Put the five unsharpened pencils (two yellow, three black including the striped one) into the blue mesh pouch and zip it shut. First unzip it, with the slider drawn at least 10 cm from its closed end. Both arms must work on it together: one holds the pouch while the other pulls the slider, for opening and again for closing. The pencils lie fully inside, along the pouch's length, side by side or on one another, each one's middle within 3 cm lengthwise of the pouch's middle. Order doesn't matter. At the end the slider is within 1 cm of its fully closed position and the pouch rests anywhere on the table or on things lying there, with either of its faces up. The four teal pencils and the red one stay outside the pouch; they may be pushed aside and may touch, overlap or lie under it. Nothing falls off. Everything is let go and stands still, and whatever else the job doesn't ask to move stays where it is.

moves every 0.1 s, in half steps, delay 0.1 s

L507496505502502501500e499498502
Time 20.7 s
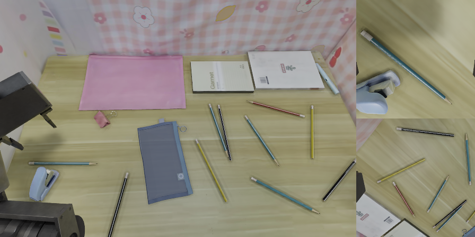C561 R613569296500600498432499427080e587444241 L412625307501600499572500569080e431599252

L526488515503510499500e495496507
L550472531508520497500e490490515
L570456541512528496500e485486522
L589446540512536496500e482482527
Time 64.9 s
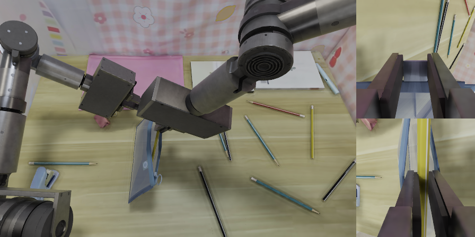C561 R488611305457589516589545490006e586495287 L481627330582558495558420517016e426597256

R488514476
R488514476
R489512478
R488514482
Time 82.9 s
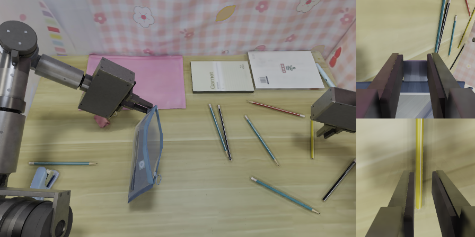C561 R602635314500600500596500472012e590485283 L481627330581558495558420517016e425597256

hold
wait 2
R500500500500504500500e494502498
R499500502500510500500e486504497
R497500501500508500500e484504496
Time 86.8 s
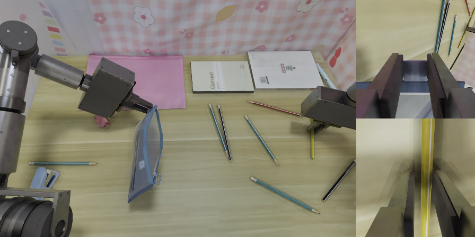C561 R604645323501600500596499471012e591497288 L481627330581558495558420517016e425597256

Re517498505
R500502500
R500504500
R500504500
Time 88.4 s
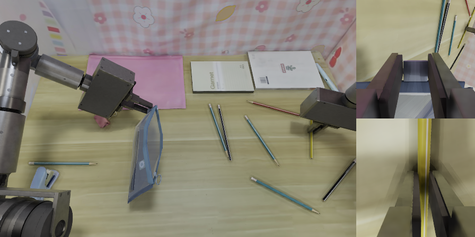C561 R604646323501600500596499471006e593497288 L481627330581558495558420517017e425597256

R500500500500500500495
R488470504
R475442507
R469428513
R469428513
R483456510
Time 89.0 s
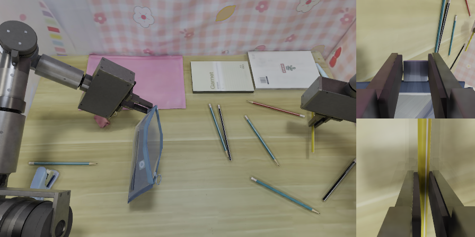C561 R599636324500600500595500470006e589491285 L481627330581558495558420517017e425597256

R495484507e506486496
Re512494503
hold
hold
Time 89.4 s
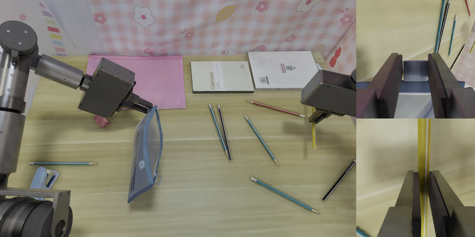C561 R597632325501600500596499471006e587487283 L481627330581558495558420517017e425597256

hold
R489498500
R477494499501498503495
R472492500e505488498
R473492498501498503495
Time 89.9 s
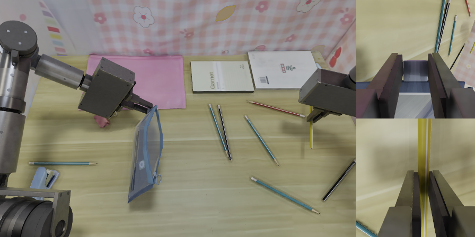C561 R594631325500600500596500471006e587486283 L481627330581558495558420517017e425597256

R470492499500498504495
R470492499
R472492500501498503495
R477494499e511490500
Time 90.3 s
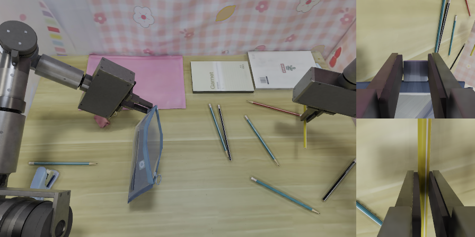C561 R590630324498600501596502472006e587485282 L481627330581558495558420517016e425597256

R477494497501500503495e514490502
R474492500500500504495
R472492500500498504495
R472494500
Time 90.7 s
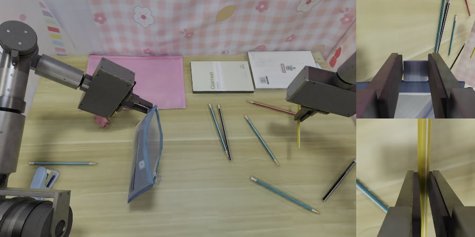C561 R584628324496600501596504473006e588483281 L481627330581558495558420517017e425597256

R471494497501498503495
R471492497e507490499
R471492497500498504495e511490500
R476494501
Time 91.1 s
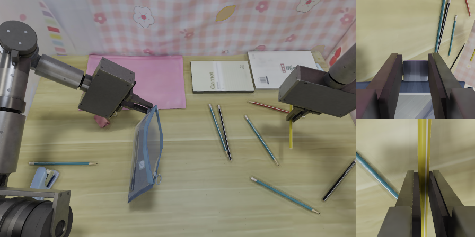C561 R578627323494600502596506474006e587482280 L481627330581558495558420517017e425597256

R478494500
R475492498501498503495
R473492498e509492499
R471492497501498503495e511492500
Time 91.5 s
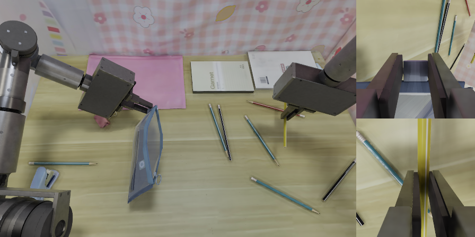C561 R573626323492600502596508475006e587481280 L481627330581558495558420517016e425597256

R470492501502498505495
R471494497
R473492498501498503495
R478494500
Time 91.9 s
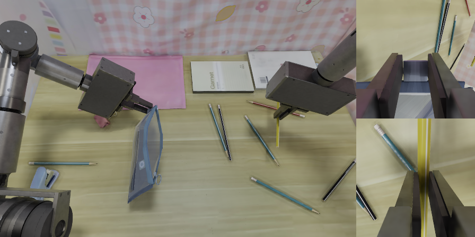C561 R567624323489599503597511477006e587480280 L481627330581558495558420517016e425597256

R477494499501498503495
R475494498e508496501
R471492497500498504495e510496502
R470492499
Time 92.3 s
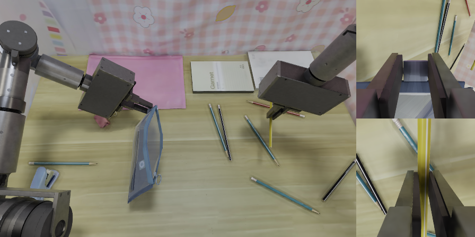C561 R561623322488599503597513478006e586479279 L481627330581558495558420517016e425597256

R472492500
R472492500501498503495
R470494499e507498503
R477494497501498503495e511498505
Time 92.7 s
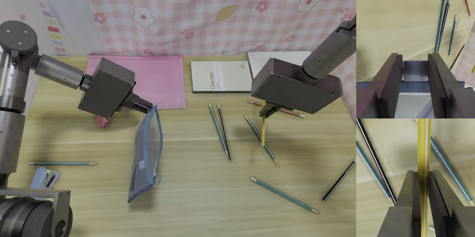C561 R556621322486599504597515479006e586479278 L481627330581558495558420517016e425597256

R477494499
R476494497500500504495
R471494497
R471492497500498504495
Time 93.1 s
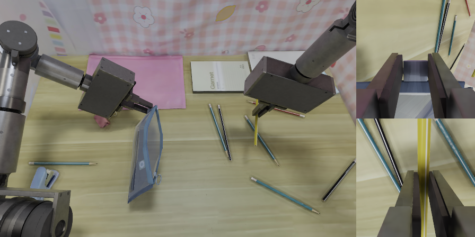C561 R551620322483598505596517480006e586478278 L481627330581558495558420517016e425597256

R470492499
R472492500501498503495
R472494500e505500504
R477496497501498503495e510502506
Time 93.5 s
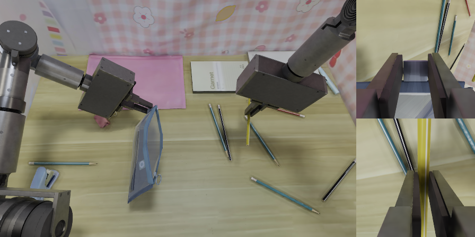C561 R546618322481598505596519481006e585478278 L481627330581558495558420517016e425597256

R477494499
R475494498500498504495
R471492497
R471492497
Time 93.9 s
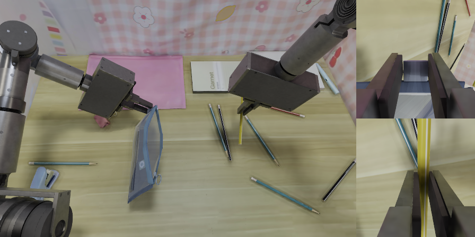C561 R540617322479598505596522482006e585478278 L481627330581558495558420517017e425597256

R471494497501498503495
R473494498e507502505
R473492498500498504495e509504506
R477494499
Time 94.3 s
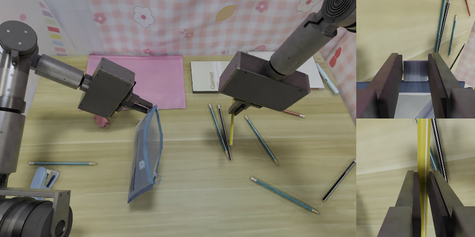C561 R534615321477597505596524484006e583478277 L481627330581558495558420517017e425597256

R479496498
R473494498501498503495
R470492499e503504503
R471492497501498503495e504504506
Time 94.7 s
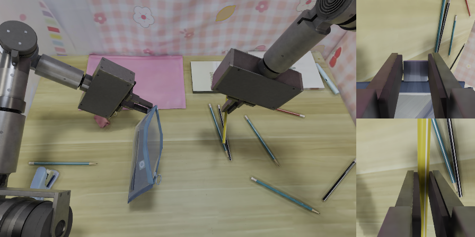C561 R529614321475597506595526485006e583478277 L481627330581558495558420517017e425597256

R469494496
R473494498500498504495
R470494499
R477496497
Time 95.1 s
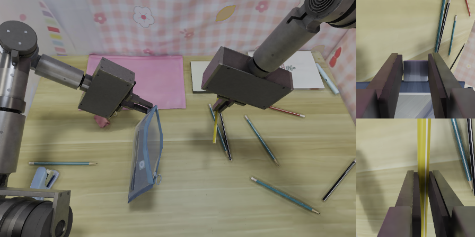C561 R523612321472596506595528486006e582479278 L481627330581558495558420517017e425597256

R477496497501498503495
R475494498e504504506
R471492497501498503495
R469492496
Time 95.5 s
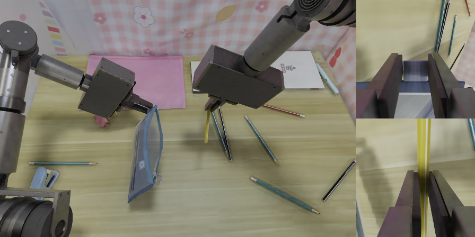C561 R518611320471595507595530487006e581479278 L481627330581558495558420517017e425597256

R471494497500498504495
R471494497
R473494498498498504495
R477496497
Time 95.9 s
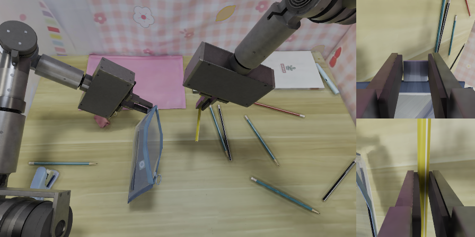C561 R512609320468595507594532488006e580480277 L481627330581558495558420517017e425597256

R477496497501500503495
R474496496503500503495e506504507
R472494495502498505495e509506510
R469494492501498507495
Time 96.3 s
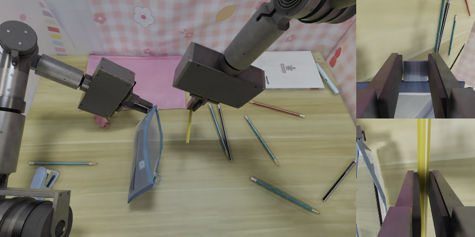C561 R507608319466594507593534489006e579481278 L481627330581558495558420517017e425597256

R472496495
R473496493502498505495
R476496495e504506506
R481500488501500503495
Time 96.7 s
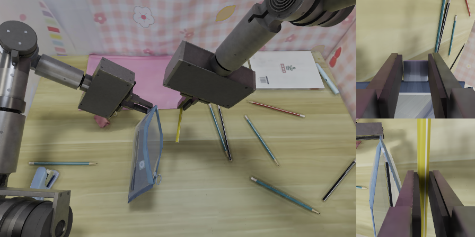C561 R501607318463592509592538491006e579482278 L481627330581558495558420517017e425597256

R477504487503502503495
R478506480503502503495
R476504479503500503495
R478504480503502503495
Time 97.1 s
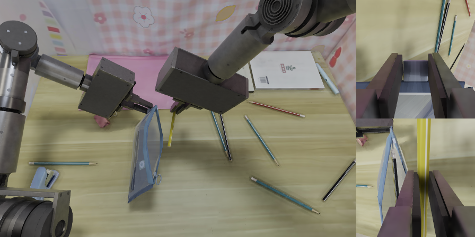C561 R498607316461591511591540491006e578482278 L481627330581558495558420517017e425597256

R476506479503502503495
R486504486
R489506485502500501495
R487510480503502503495
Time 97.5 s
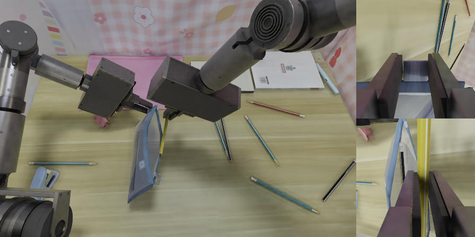C561 R493608313459590513590542491006e576482277 L481627330581558495558420517017e425597256

R485510474e497506503
R486510475501500503495
R484510476
R489510478502500501495
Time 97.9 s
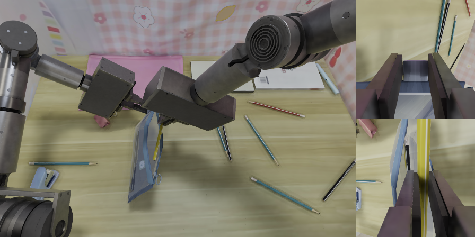C561 R490610309457589515589545490006e575483276 L481627330581558495558420517017e425597256

R489510478
R490514477
R489514474
R488514476
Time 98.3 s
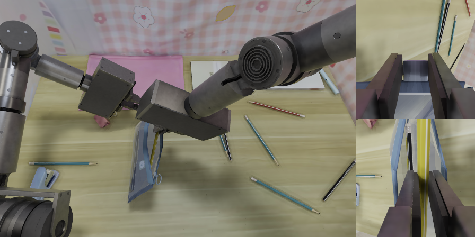C561 R488612304456588516589545491006e572484275 L481627330581558495558420517017e425597256

R488514476
R489518480
R487520484
R485524483
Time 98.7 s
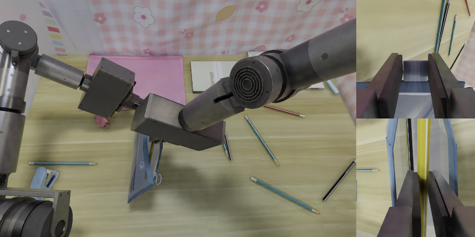C561 R485615300456589516589545491006e569485274 L481627330581558495558420517017e425597256

R487518488
R486518492493496501495
R483520493487490501495
R490518498478486502495
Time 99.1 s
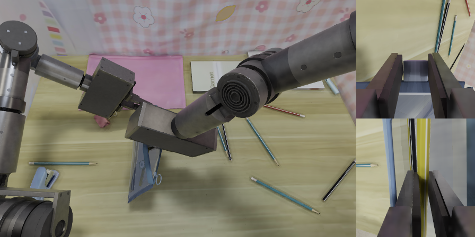C561 R482619298456589512589545492006e570491277 L481627330581558495558420517017e425597256

R496510505471482503495
R499506508481492503514e542556541
R500504506495502502506e517524516
hold
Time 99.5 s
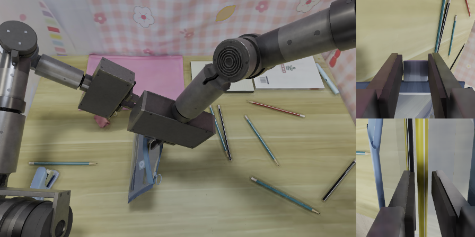C561 R482621299455589496589545493013e577502286 L481627330581558495558420518017e425597256

hold
hold
hold
hold
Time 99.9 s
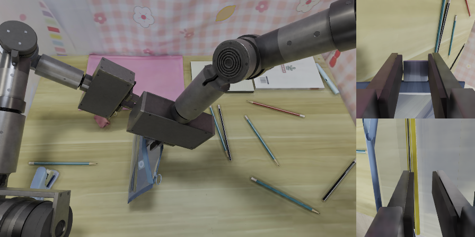C561 R482621298454589496589545493012e578502286 L481627330581558495558420518017e425597256

R518476520
R535450542502500496500
R543440558504504495500
R542438560506504496500
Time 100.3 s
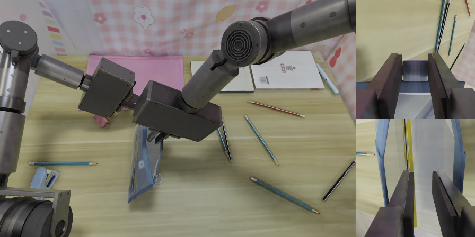C561 R486615303456590496590544493012e581498286 L481627330581558495558420518017e425597256

R543440558509504495500
R541440560509506495500
R523462535505504498500
R507486516
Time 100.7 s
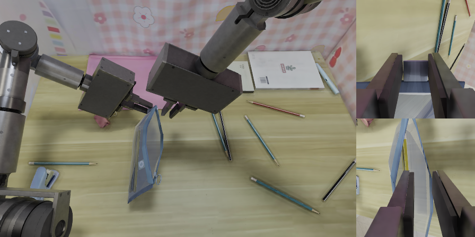C561 R494604313459591501591541492012e586489285 L481627330581558495558420518017e425597256

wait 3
R501502498e498500499
R504504491498498499500e498500499
R507510483494498498500e498500499
R509514478494498500500e498498499
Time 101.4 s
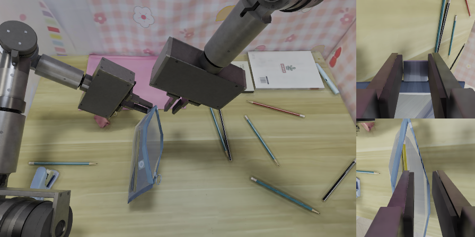C561 R495603314459591501591541492012e586488285 L481627330581558495558420518017e425597256

R513518468491498501500e499496497
R518522462489498500500e499496497
R520524461490500498500e499496497
R525528459488500497500e497496497
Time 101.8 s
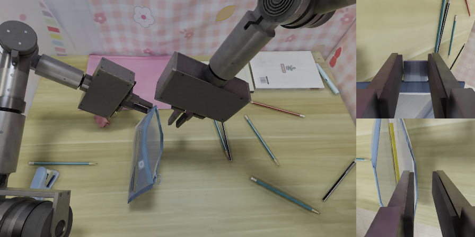C561 R497607307459591495591540491012e586488284 L481627330581558495558420518017e425597256

R531530456487502499500e497494497
R538532459487504499500e500494496
R544532460486506497500e500494496
R548534466488508497500e498494495
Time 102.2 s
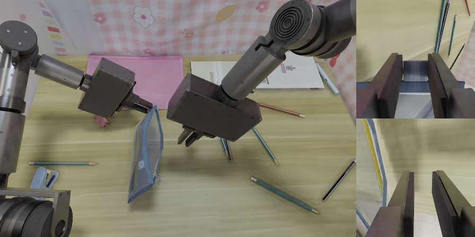C561 R504614297460590486591538485012e585487283 L481627330581558495558420518016e425597256

R553536470488510497500e498494495
R563538474489512495500e498496495
R570538481491514494500e500494496
R577538486492518493500e500494496
